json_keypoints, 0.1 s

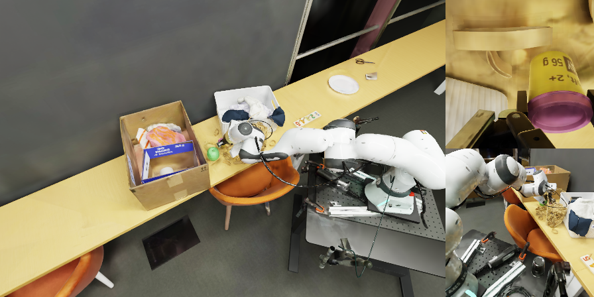R 873 -106 47, 43 -31 -85, 58 81 0, 52. Camera 620 712 1151, 17 -57 -81, -96 -29 0
{"arm": {"points": [822.1, -69.0, 149.4, 852.3, -134.9, 47.3, 894.3, -76.7, 47.3]}}

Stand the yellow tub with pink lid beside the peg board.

{"arm": {"points": [818.0, -64.0, 190.9, 859.6, -114.2, 89.0, 878.0, -88.8, 88.8]}}
